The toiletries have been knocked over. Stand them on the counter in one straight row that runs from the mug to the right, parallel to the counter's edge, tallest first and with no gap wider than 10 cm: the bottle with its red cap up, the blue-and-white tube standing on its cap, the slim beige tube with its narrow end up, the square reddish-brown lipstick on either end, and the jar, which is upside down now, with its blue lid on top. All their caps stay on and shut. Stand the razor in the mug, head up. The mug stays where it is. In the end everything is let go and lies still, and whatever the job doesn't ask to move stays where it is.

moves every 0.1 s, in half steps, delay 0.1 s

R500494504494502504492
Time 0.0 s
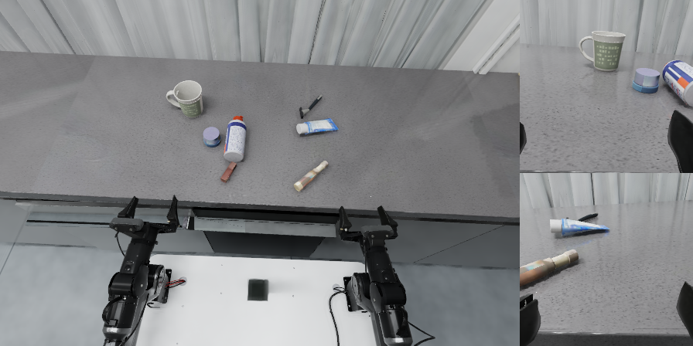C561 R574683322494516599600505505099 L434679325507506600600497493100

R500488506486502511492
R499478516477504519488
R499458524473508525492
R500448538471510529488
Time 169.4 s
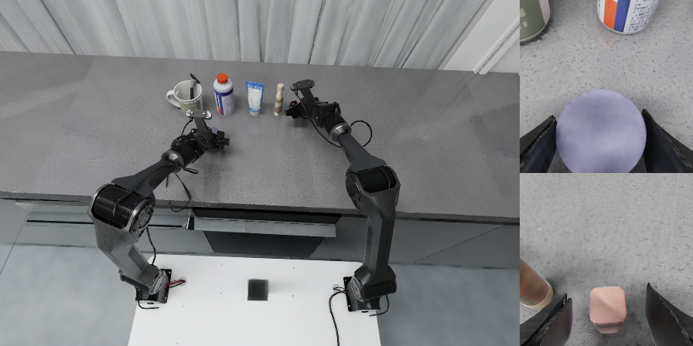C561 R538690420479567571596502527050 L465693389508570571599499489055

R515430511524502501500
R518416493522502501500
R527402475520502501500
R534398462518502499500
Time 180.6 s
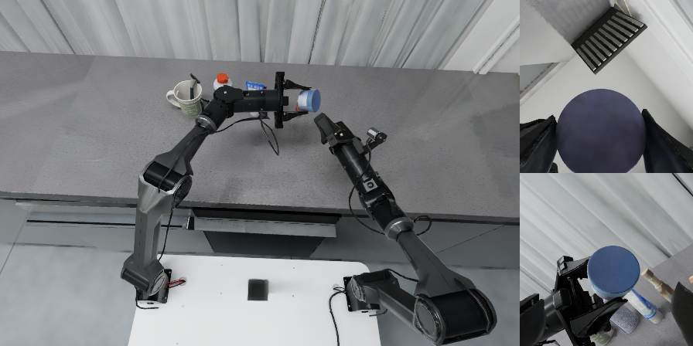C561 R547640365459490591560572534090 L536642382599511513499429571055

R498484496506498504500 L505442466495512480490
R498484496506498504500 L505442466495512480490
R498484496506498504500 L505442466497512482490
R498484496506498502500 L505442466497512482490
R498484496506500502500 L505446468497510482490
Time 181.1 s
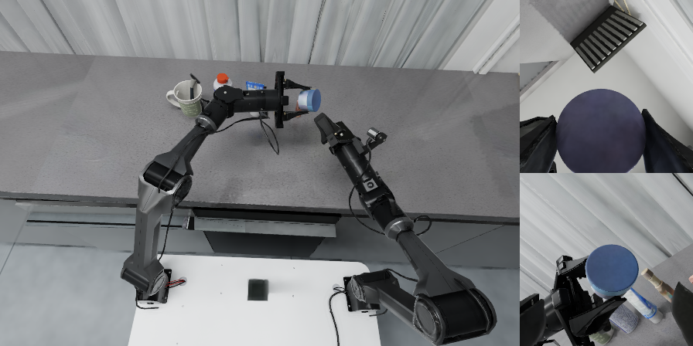C561 R546640365459490591559573535090 L536642382599510513498430571055

R498486496 L505448468497510484490
R498486496 L505448470497510484490
R498488496 L503450470499510484490
R498488496 L501450470499510484490
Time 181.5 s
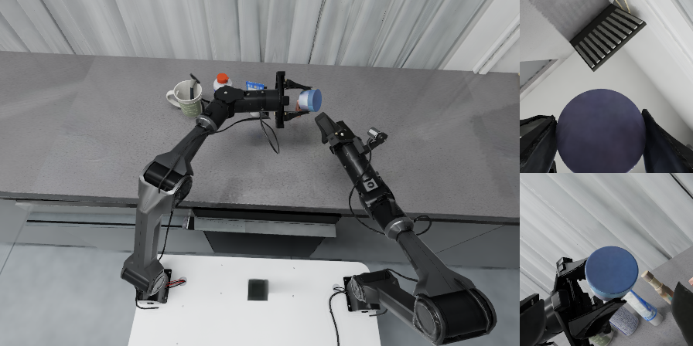C561 R547639365460490591560572535090 L537641382599509512498430571055

R498488496 L501450472499510484490
R498488496 L501450472497510486490
R498488496 L501452470497510486490
R496488494 L501452470499510486490
R496488494 L501452472499510486490
R496488496 L501452472499510486490
R492490504506500502500 L503452470501510486490
R487492515510500504500 L501452472501510486490
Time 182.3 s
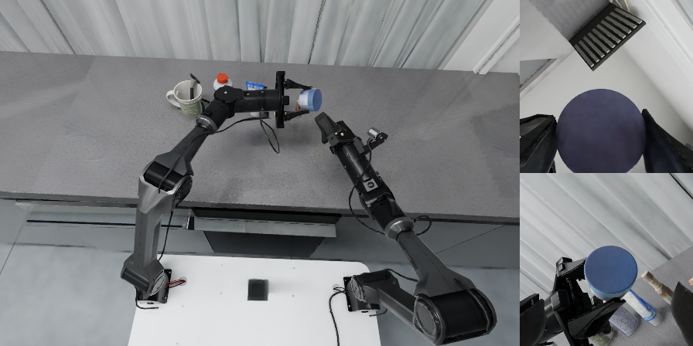C561 R547639365460490591560572534090 L537641382599509512497430571055

R478490535512502505500 L501452470503510486490
R474484545514504507500 L501452470503510486490
R474476545516504507500 L501452472503510486490
R480470535516504505500 L501452472501510486490
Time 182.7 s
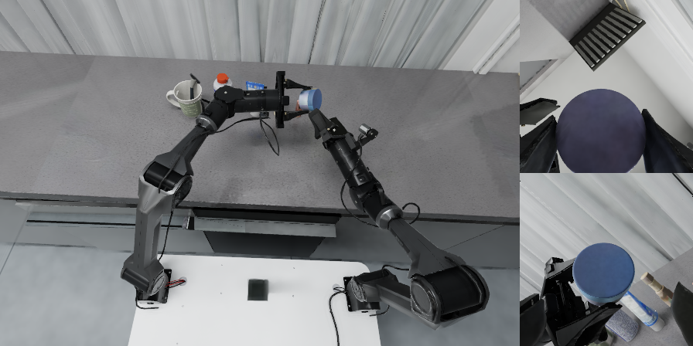C561 R544642371461488591559573535090 L537641382599509512498429570055

R483466527514502503500 L501452470501510486490
R487464521514500501500 L503452470501510486490
R489464517514500501500 L501452472501510486490
R488464511512500501500 L501452472501510486490
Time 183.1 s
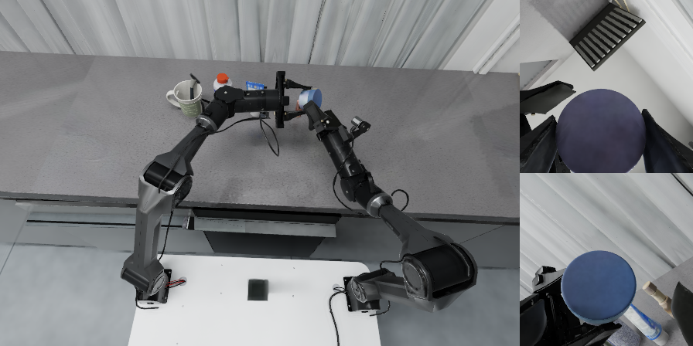C561 R541642377463485592559573535090 L537641382599509512498428569055

R490464502512498501500 L503452470501510486490
R492464500512498499500 L503452470503510486490
R490464502512498499500 L501452472503510486490
R490464502512498499500 L501452472503510486490
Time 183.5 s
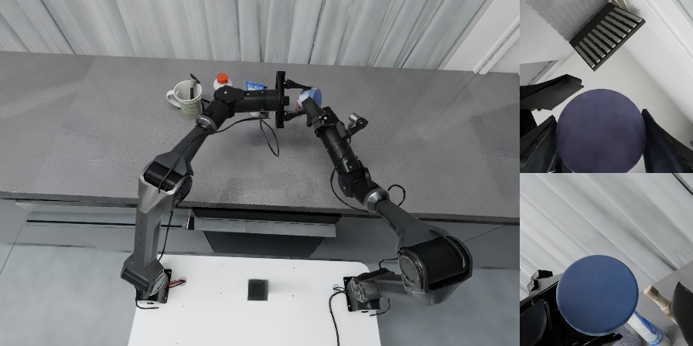C561 R540642380464485592559573535090 L537641382599509512498427568055

R490464500510498500500 L501452470503510486490
R492464496510498502500 L503452470503510486490
R492466494508498504500 L501452472503510486490
R494470494508498504500 L501452472503510486490
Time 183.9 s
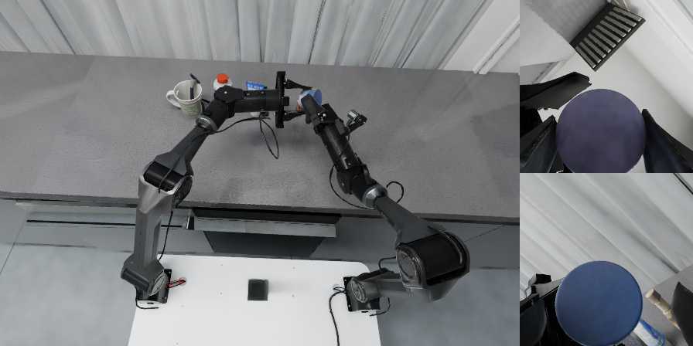C561 R540641382464484592559572536090 L537641382599509512498426567055

R494470492506498506460 L501452472505510486490
R496470492506496508460 L501450472505510486490
R496468490506496508460 L501452472505510486490
R500474492506498508460 L501448470505510486490
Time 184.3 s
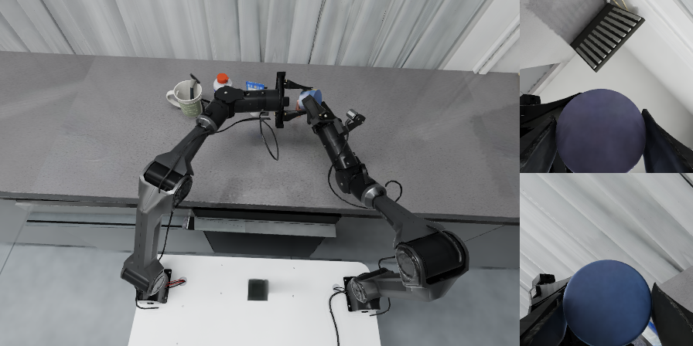C561 R539641382463483591558573537058 L537642382599509513499424565055

R500472492504498508460 L501448470505510486490
R500472492504498510460 L501450470507510486490
R500474492505496512490 L501450470507510486490
R500474492503496512490 L501450470507510486490
R500472492503496512490 L501448470507510486490
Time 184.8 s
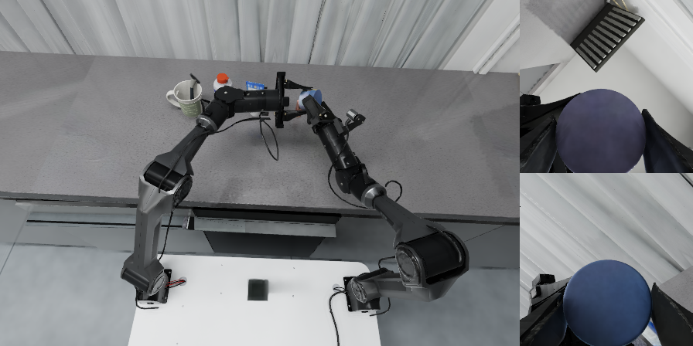C561 R539641382463483591557573537058 L537642382599509513499424565055

R500474492505498512490 L501450470507510486490
R500474492503498512490 L501450470507510486490
R500472492505498512490 L501448470507510486490
R500474492505498512490 L501450470507510486490
R500474492505498512490 L501450470507510486490
R500474492505498512490 L501450470507510486490
R500474492503498512490 L503450470507510486490
R500474492503498512490 L501450470507510486490
R502476494502498510490 L501452470505510488490
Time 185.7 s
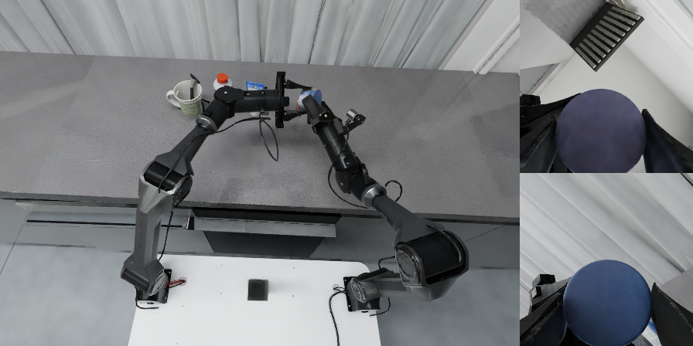C561 R539640382463483591557573537058 L537641382599509513498423564055

R502476494503498512490 L501454470505510488490
R502476494503498512490 L501454470505510488490
R502476492503498512490 L501454470505510488490
R502476492503498512490 L501454470505510488490
R502478492503498512490 L503454470505510488490
R502478494501498512490 L503458472504510490490
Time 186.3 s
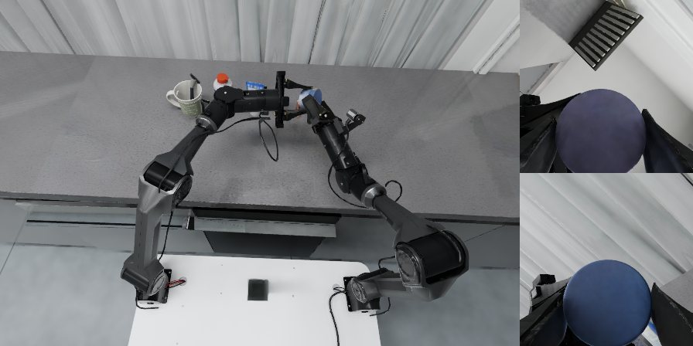C561 R539640381463482591558572538058 L537641382599508512498423563055

R502482494499498512490 L503462474502508490490
R502484494499498512490 L503464474502508490490
R502484494499498512490 L503464474502508492490
R502486494497498512490 L503466476500508492490
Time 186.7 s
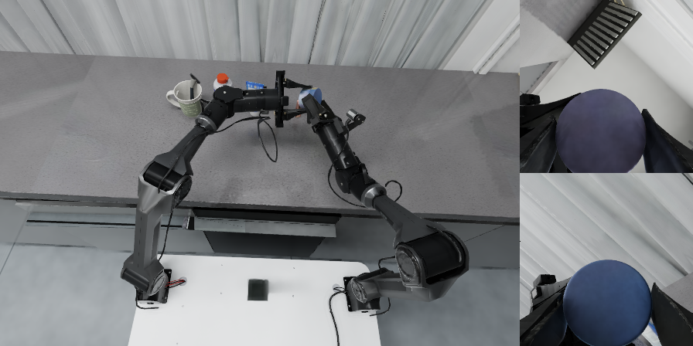C561 R538639381462481591558572539058 L536640382599507512498422562055

R502486496497498512490 L505466476500508492490
R502486496497498512490 L505466476500508492490
R502486496497498512490 L505466476500508492490
R502486496497498512490 L505466476500508492490
R502486494497498512490 L505466476500508492490
R502488496499498512490 L505470476500508492490
R502492498498498510490 L505474480500506494490
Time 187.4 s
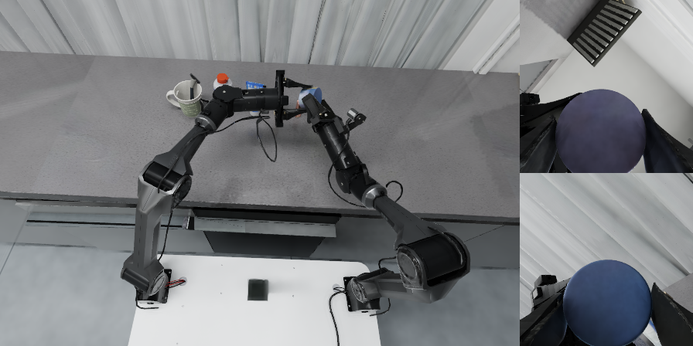C561 R538638381462481591557572539058 L536639381599506511498422562055

R502496500496498508490 L505480484500506494490
R502498500496498508490 L505482484500506496490
R504500502496500508490 L505484484500504496490
R504502502496500506490 L505486486
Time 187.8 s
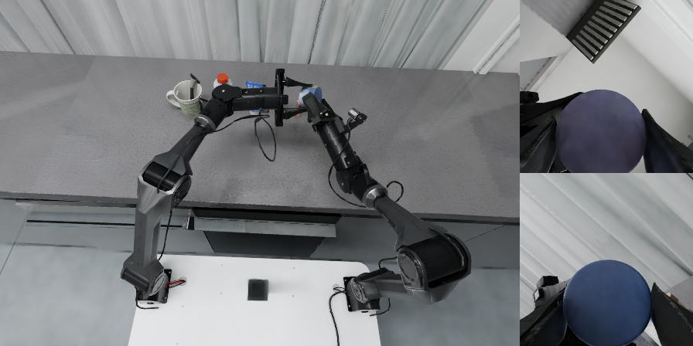C561 R538637380462480590555573540058 L536638381599505510497422562055

R504504502496500506490 L507488486
R504504502496500506490 L507488486
R504504502496500506490 L507488486
R504502502498500506490 L507490486498504496528
R504500502498500506490 L507492486498504498528
R504498502 L506496490498504498522
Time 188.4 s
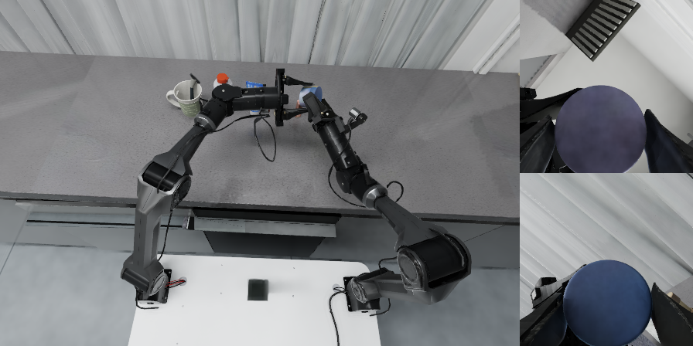C561 R538637381463480591551577538058 L537635378600502508497421561068

R500490496508502492490 L499526518496496506500
R500482494514502489490 L496552540492490510500
R498480494513502487490 L496556542490488510500
R498482494513502483490 L470558539490490510500
